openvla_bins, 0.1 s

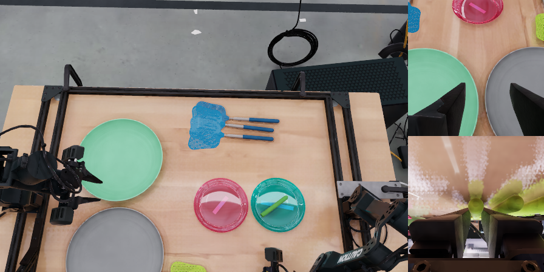R 122 394 931, -84 20 51, -1 93 -38, 12. L -261 132 846, 69 29 66, -3 93 -37, 39. Camera 1021, 1 -37 -93

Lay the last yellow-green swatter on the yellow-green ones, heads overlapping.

127 128 127 129 128 129 87 128 128 128 128 128 128 128
